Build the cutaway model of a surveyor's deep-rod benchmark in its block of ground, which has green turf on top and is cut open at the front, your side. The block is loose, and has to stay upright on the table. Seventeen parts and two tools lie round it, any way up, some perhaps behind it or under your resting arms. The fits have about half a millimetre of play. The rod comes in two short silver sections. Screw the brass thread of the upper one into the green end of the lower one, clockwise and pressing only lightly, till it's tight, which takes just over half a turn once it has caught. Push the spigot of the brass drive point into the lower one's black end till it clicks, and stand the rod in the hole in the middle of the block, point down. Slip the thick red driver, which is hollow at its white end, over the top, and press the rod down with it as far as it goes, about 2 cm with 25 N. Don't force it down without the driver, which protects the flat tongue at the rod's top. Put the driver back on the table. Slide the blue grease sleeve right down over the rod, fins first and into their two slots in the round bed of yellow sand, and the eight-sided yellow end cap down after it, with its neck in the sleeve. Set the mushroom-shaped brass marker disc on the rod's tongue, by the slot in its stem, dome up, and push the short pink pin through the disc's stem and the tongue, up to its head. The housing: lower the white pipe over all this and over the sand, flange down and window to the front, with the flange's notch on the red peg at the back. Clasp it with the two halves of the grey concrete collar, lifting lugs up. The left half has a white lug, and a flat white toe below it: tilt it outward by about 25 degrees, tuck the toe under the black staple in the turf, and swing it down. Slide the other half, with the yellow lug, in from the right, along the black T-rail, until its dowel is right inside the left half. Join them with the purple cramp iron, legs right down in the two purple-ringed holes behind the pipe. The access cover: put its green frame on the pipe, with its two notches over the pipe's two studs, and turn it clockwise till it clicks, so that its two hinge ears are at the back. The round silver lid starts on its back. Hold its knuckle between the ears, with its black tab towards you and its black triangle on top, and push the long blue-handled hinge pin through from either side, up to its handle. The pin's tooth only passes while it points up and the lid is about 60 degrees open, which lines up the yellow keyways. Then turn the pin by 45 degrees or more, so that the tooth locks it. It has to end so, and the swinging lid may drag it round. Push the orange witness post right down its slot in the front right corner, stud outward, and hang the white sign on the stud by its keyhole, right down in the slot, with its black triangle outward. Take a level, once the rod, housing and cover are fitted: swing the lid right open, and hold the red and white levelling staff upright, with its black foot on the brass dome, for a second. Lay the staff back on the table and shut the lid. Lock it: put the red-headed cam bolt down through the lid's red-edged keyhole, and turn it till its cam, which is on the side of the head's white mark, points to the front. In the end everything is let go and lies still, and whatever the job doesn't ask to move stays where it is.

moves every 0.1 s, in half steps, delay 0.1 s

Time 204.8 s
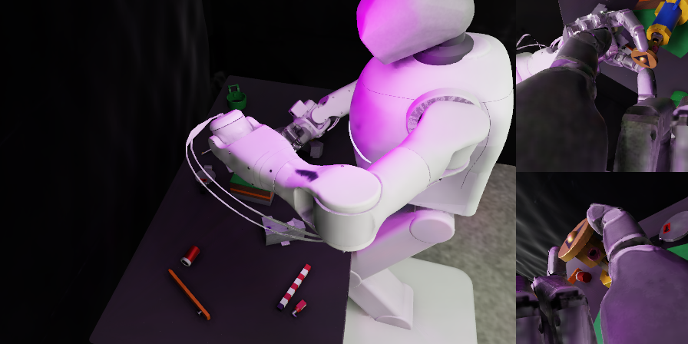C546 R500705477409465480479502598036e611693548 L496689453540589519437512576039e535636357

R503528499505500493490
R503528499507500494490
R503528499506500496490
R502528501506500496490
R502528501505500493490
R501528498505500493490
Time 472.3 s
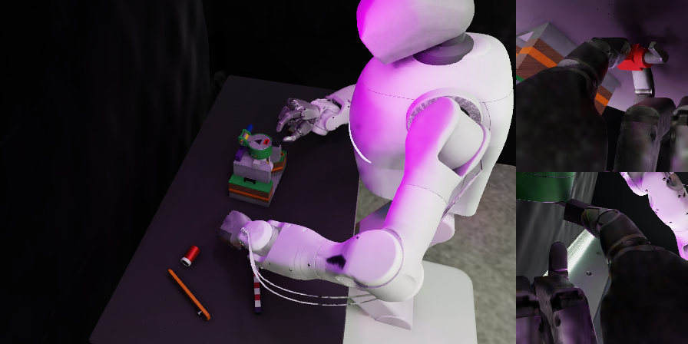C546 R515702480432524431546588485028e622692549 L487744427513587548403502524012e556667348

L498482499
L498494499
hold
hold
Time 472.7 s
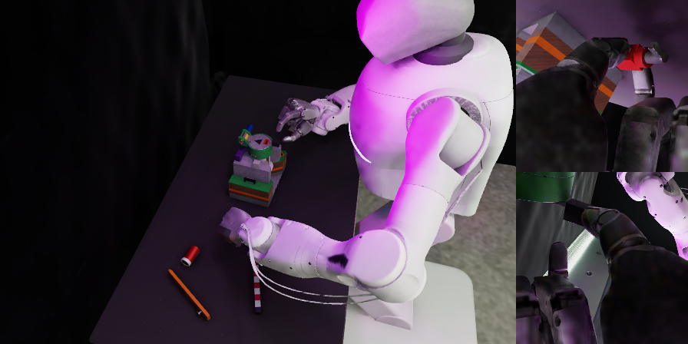C546 R515702480432524431546588485028e622692549 L487741427513587548403502523012e556666347

hold
L490478531505502508491e495506507
L468418606520508531491e487526523
L452342676538514553491e478546545
L459292692549512563491e478556558
L476290653549506557491e484550554
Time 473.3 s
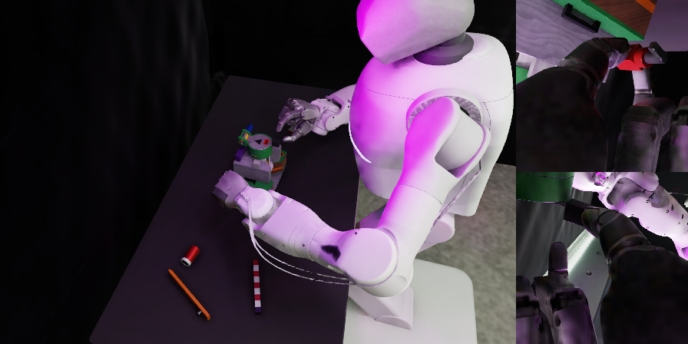C546 R515702480432524431546588485028e622692549 L480717453493577564409470527012e554671353

L492352589535502537491e490532537
L499440532514500514491e496512516
L500492504
hold
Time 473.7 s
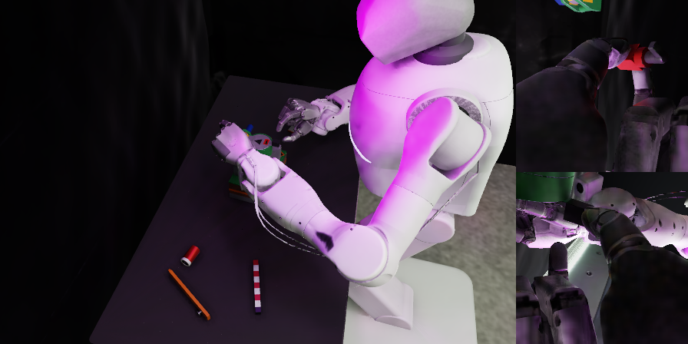C546 R515702480432524431546588485028e622692549 L478693469479559578419445520012e552678360

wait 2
L498488512506500507491e498508510
L493454540521498523491e498528533
L495416564539498538491e498550561
L505396570549496546491e504560581
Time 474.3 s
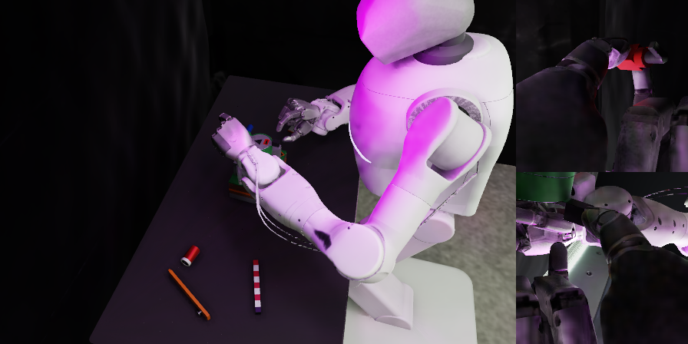C546 R515702480432524431546588485028e622692549 L477686474471547583426434512012e552682365

L515396561549492545491e508556586
L520412544543492538491e511546577
L516444525527496523491e510528553
L507480509510498508491e505510521
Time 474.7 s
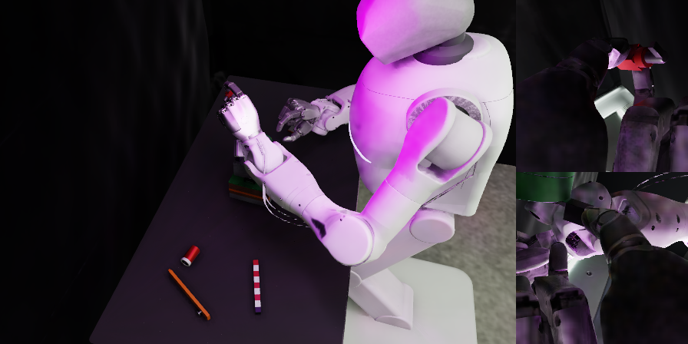C546 R515702480432524431546588485028e622692549 L479666485458508591449416484012e553692380

hold
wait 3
R497496501e497500501
R492486510493502497500e499498502
R484474524484504492500e500498504
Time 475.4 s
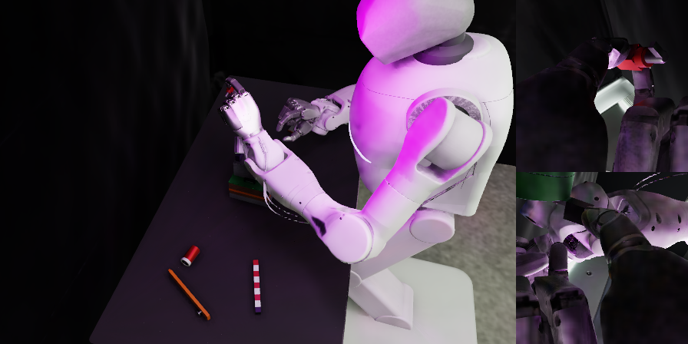C546 R515701480431523431546587484028e622692549 L480665486458505590451415482012e553693382

R479462533476506489500e500496506
R476454540470506489500e500494506
R474448546466506487500e502494507
R475444548464504486500e501494509
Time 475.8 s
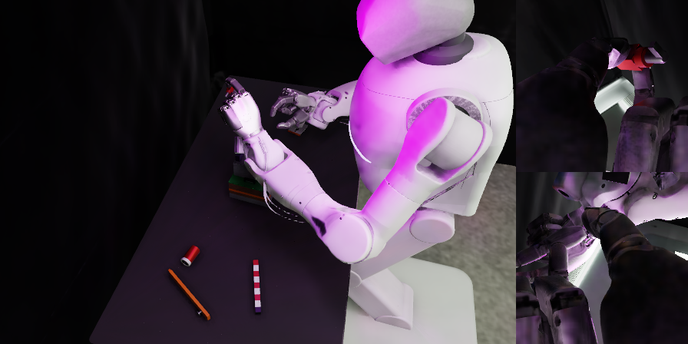C546 R510691489430514430553576462028e622691550 L480665486458505590451415482012e553693382

R479442550463502486500e501492509
R481442549462500488500e503492510
R485444546462498488500e501494509
R489448541463498490500e502494507
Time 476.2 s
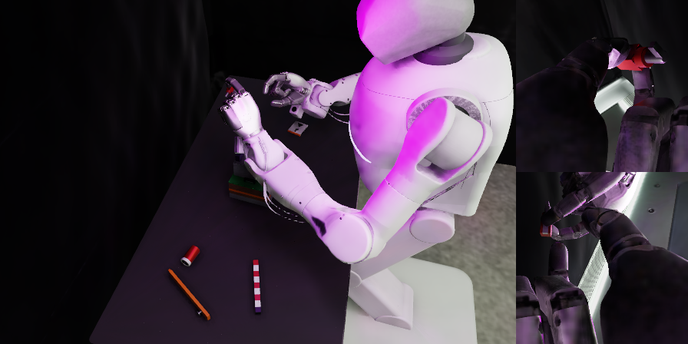C546 R506680498430502428559559444028e622690552 L480665486458505590451415482012e553693382

R491454535469498492500e502494507
R494462528474496494500e500494506
R497472520480496497500e500496504
R500482511488498498500e501498503
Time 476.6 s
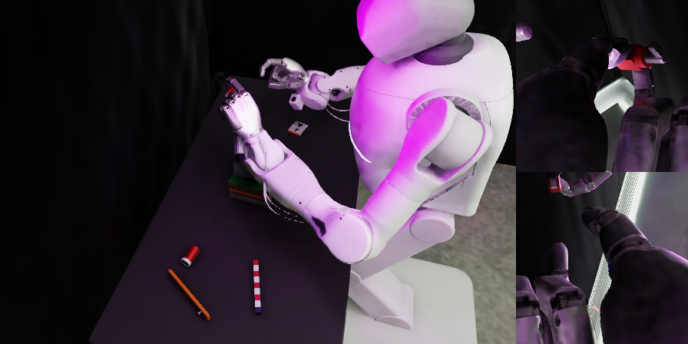C546 R504671505431489428563541434028e622689553 L480665486458505590451415482012e553693382

R500494504e501498503
hold
hold
hold
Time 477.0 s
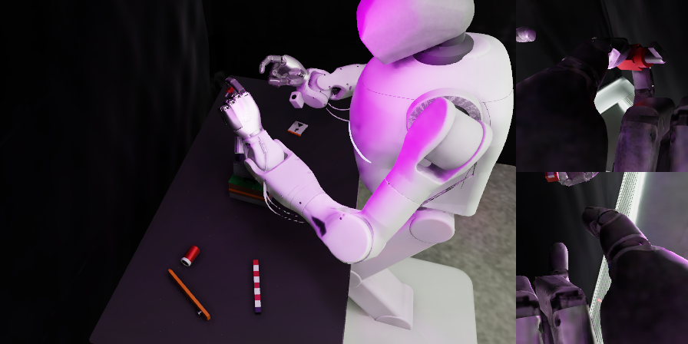C546 R504669506432487428563539433028e622689553 L480665486458505590451415482012e553693382

hold
R496498499494500498500e495504496
R484498496480498497500e487514484
R473498492462496492500e475526471
R463498484450494490500e466532459
R456500475440492488500e457534449
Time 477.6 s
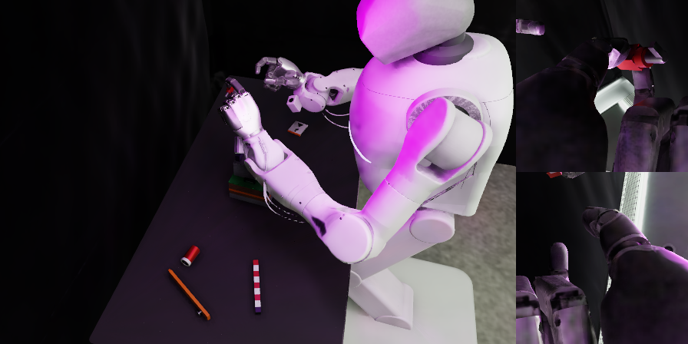C546 R499669505432473432567517427028e617693548 L480665486458505590451415482012e553693382

R453500465439488487500e453534444
R456500459440486488500e453528444
R461498455447486488500e457522449
R471498459460488491500e466514459
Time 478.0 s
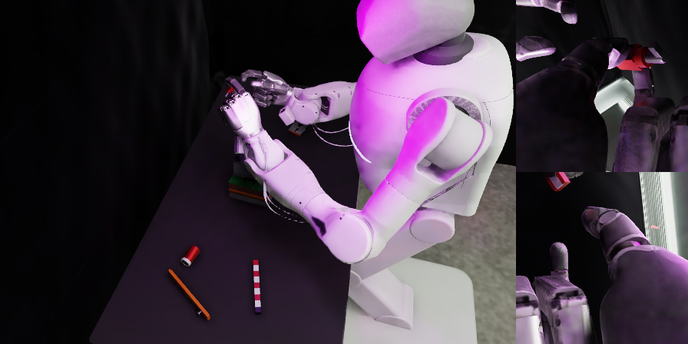C546 R490669498434453441572482433028e609698538 L480665486458505590451415482012e553693382

R482498474476492495500e480508475
R494498489492498499500e491502490
hold
hold
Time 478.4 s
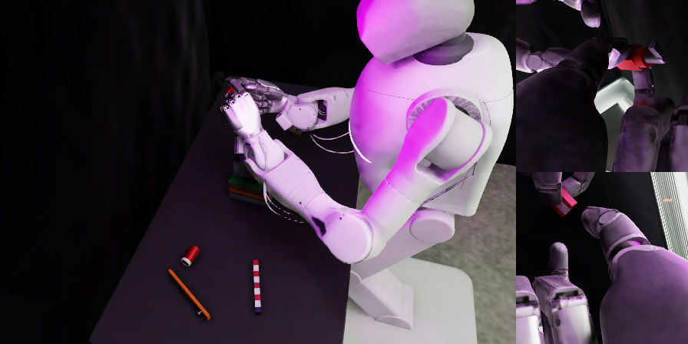C546 R487669493435447446575471440028e605700533 L480665486458505590451415482012e553693382

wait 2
R493496495497500501500
R488492491
R489492489497500503500
R490494492497502503500e495510468
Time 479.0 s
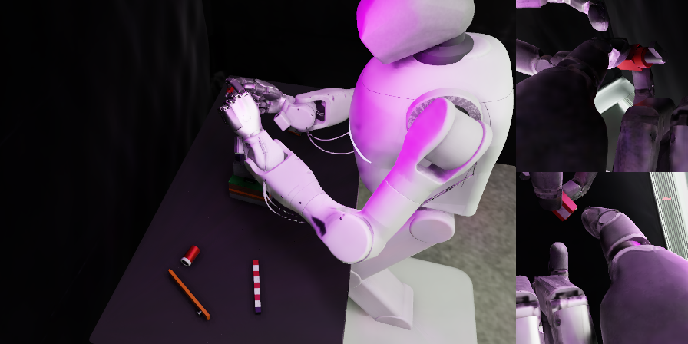C546 R486668492436445446575471440028e604700532 L480665486458505590451415482012e553693382

R491494490497500503500e498510467
R490496492
R495496496497500501500
R490492492
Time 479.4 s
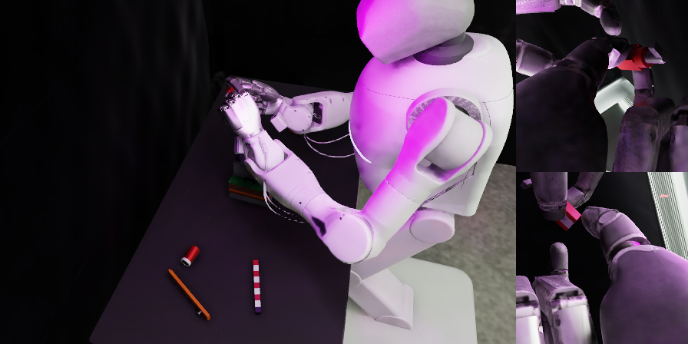C546 R484666490436443448575471441028e602701527 L480665486458505590451415482012e553693382

R484486485
R484484485e485502477
R489490489500500500488e493504480
R492494493500500500488
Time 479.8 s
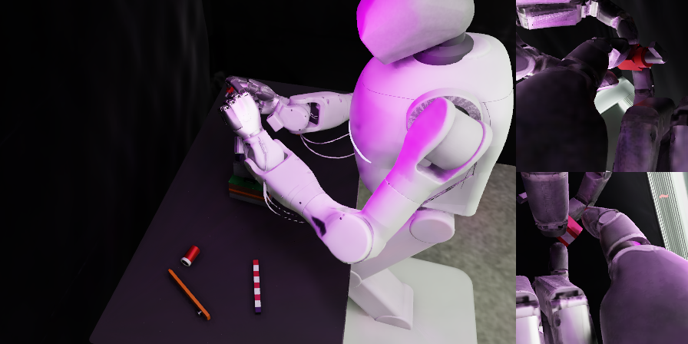C546 R481664488436443448575471440026e599702524 L480665486458505590451415482012e553693382

R497498497500500500477
R500500500500500500484
R500500500500500500490
R500500500500500500490
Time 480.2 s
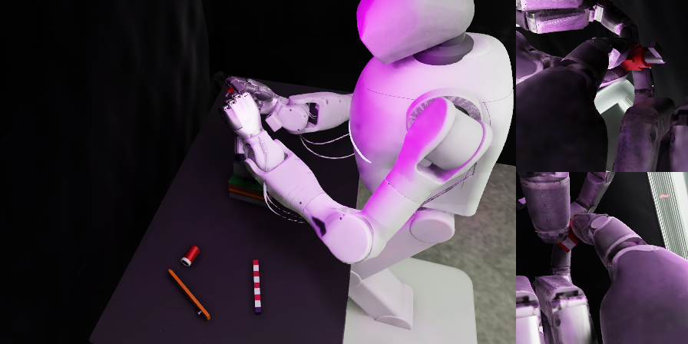C546 R480663487436442448575471440012e599702523 L480665486458505590451415482012e554693382

R500500500500500500490
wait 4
L500500500500500500514
L500500500500500500507
L500500500500500500515
L500500500500500500511
L500500500500500500506
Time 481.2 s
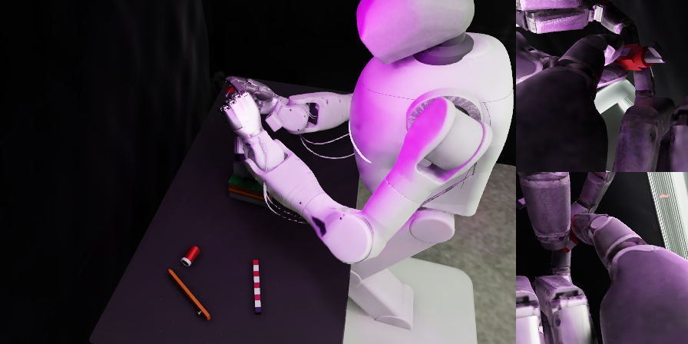C546 R480663487436442448575471440012e599702523 L480665486458505590451415482023e554693382

hold
L501502487
L501504475e515506489
L500506472e519508488
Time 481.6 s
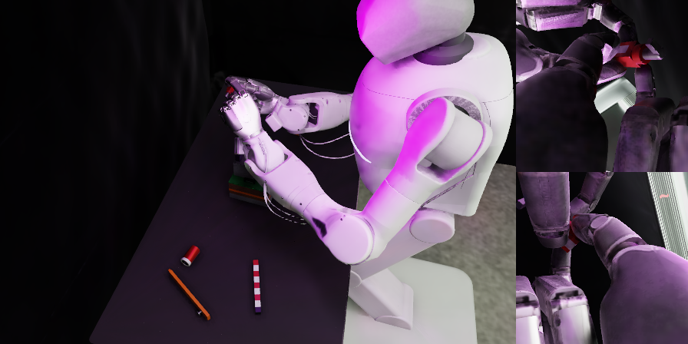C546 R480663487436442448575471440012e599702523 L480665483457505590451415482026e554693380

L502508473
L502508473
L500506472
L500504477
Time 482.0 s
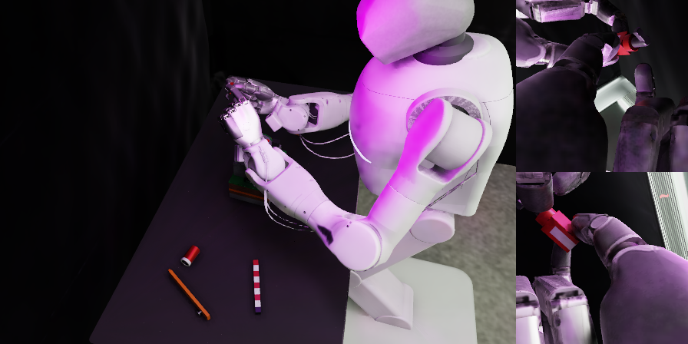C546 R480663487436442448575471440012e599702523 L480666478458505590451415482026e557694378

L502504479500500500513e515506495
L501504481500500500513e518510498
L500506483500500500507
L500504483
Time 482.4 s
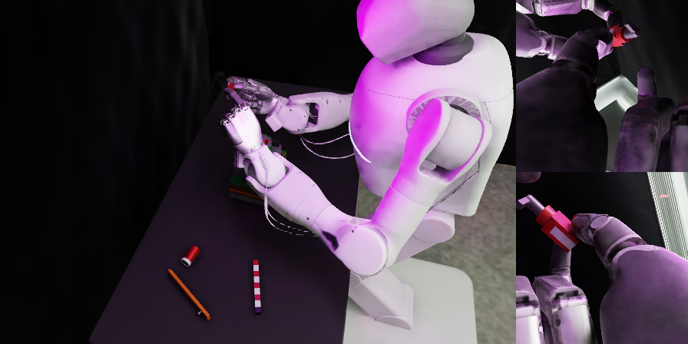C546 R480663487436442448575471440012e599702523 L480667474457505590451415482037e560694375

L501502485
L501502487
L501504487e516510504
L501502487e518512509
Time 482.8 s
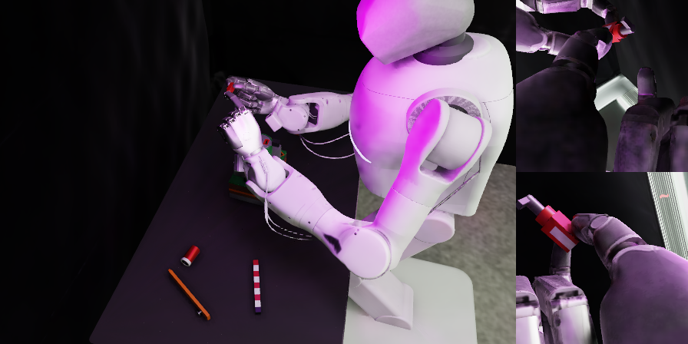C546 R480663487436442448575471440012e599702523 L480668471457505590451415482038e561694374

L501502492
L501502492
L501502492
L500502494
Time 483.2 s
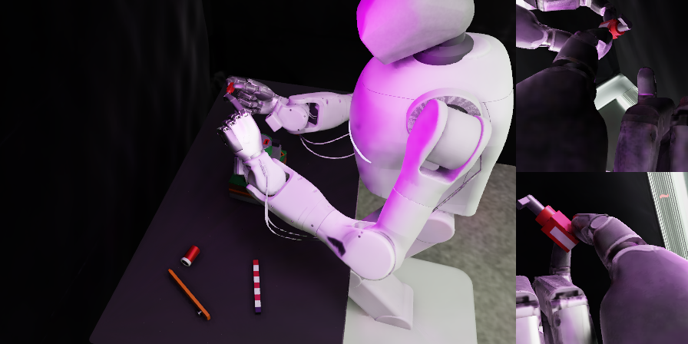C546 R480663487436442448575471440012e599702523 L480668469457505590451415482038e563695374

L500502494
L501502492e509506504
L501502492e511506504
L502502494
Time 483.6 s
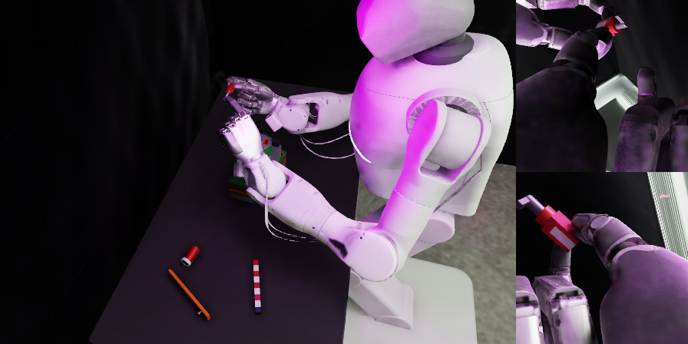C546 R480663487436442448575471440012e599702523 L480668467457505590451415481038e564695374

L500502494
L501502492
L501502492
L500502494
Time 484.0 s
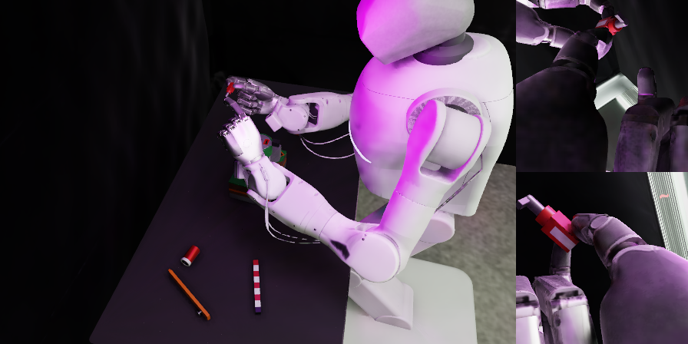C546 R480663487436442448575471440012e599702523 L480669466457505590451415482038e565696373

L500500496
hold
hold
hold
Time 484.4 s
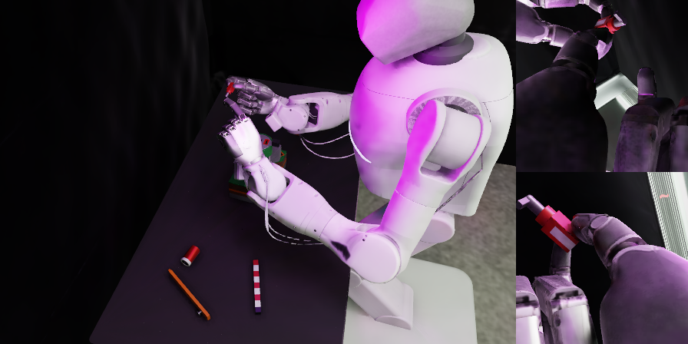C546 R480663487436442448575471440012e599702523 L480669465457505590451415482038e565695373

L499500502501502498500e498498499
L494500504500506489500e491492495
L489500511497510480500e481486488
L485500516494512470500e474478484
L486506520491516462500e467472479
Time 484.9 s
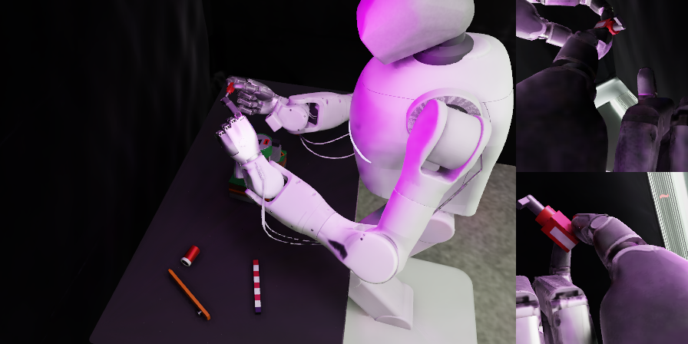C546 R480663487436442448575471440012e599702523 L479669467463511592441421485038e562693371

L490514522489518455500e464464476
L496522522482520451500e464458471
L507530520478522447500e463452469
L517538511474522445500e465448468
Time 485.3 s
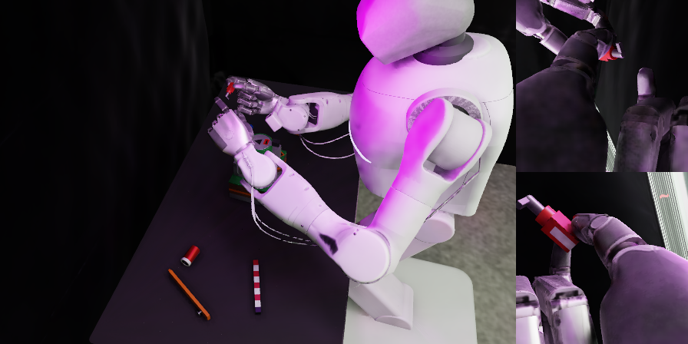C546 R480663487436442448575471440012e599702523 L477673471484530594416446503038e555685366

L530546501469522446500e470446467
L540548490465522446500e476444467
L549546478464522448500e481444467
L555542468465520452500e486446469
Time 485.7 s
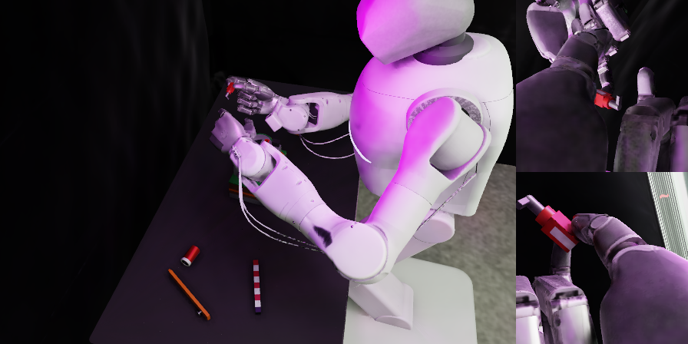C546 R480663487436442448575471440012e599702523 L485683471517551584404488526038e549674359

L559536458467520457500e492450471
L558526454470518461500e497456475
L553518456474516467500e500462478
L545512461480514475500e500468483
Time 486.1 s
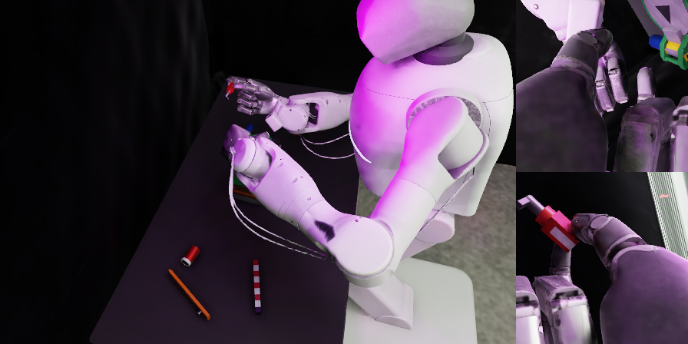C546 R480663487436442448575471440012e599702523 L497690463546559566411526538038e548664353

L534508468486510482500e501476487
L519502479492506488500e501486492
L507500492495502496500e501496498
hold
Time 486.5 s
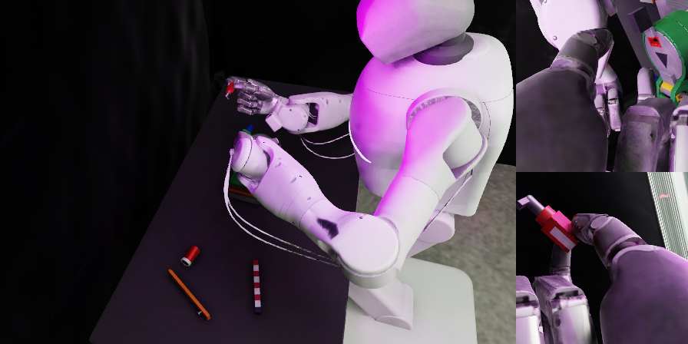C546 R480663487436442448575471440012e599702523 L503691457557559557418539541038e548660350

hold
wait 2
R501492492502496501490e495498507
R503472471507488505490e484490520
R507450447516480508490e469480537
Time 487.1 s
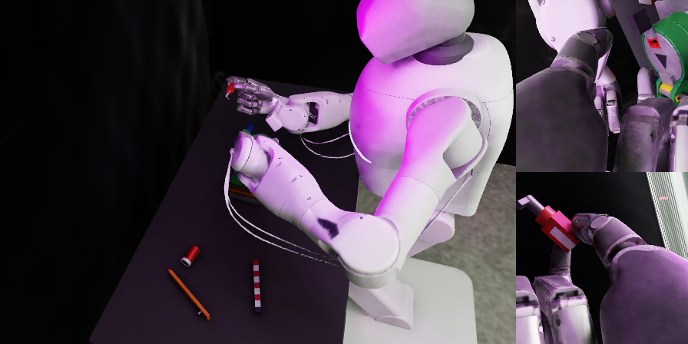C546 R480662486438443446576472442012e597701525 L504691457557559557418540540038e548660350

R516436425525472512490e455468556
R528434410534466513490e448454570
R542444402539462511490e445440577
R551464406546462509490e446424584
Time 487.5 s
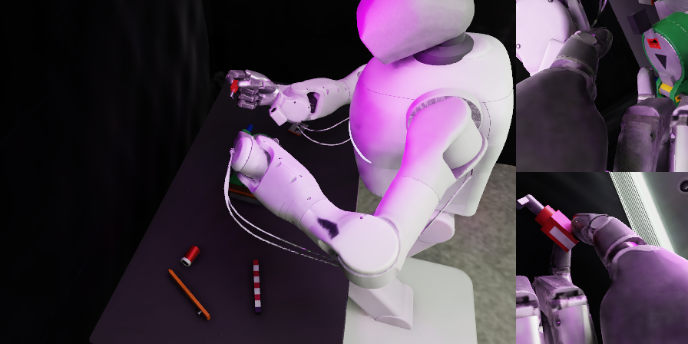C546 R485649468458452423590490457012e588693537 L504691457557559557418540540038e548660350

R556492421554466505490e454410587
R556518444558472501490e467398586
R552538471557478496490e481392583
R543552499557486492490e497390576
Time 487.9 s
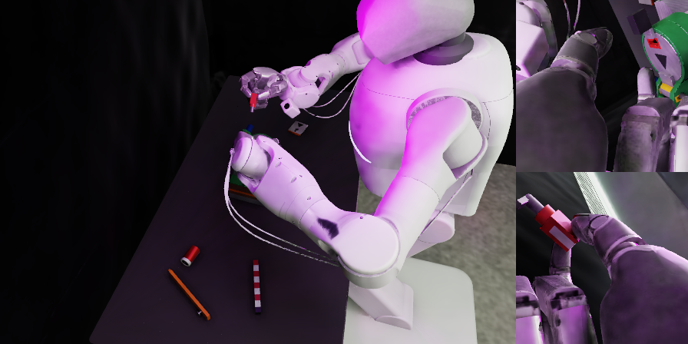C546 R497649453480487403598504479012e580673555 L504691457557559557418540540038e548660350

R534560528555494491490e511394566
R526558549549500489490e525402557
R520552559543504489490e532416546
R515542561534508489490e535430537
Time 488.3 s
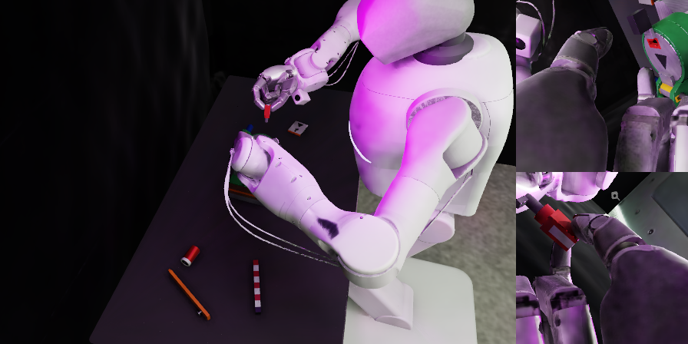C546 R505661459485526405599503485012e582652568 L504691457557559557418540540038e548660350

R512532558527510491490e535446526
R509522544518508492490e529462520
R505512527510504495490e517480511
R502504511e507492505
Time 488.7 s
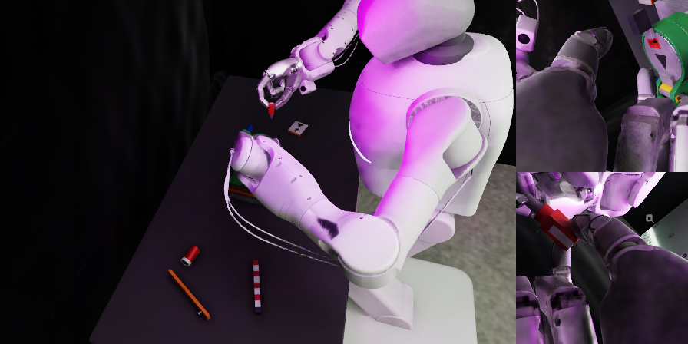C546 R507668470482543412598500480012e588642573 L504691457557559557418540540038e548660350

hold
hold
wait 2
R493532497508504497490e483498494
R479598494530514490490e450490479
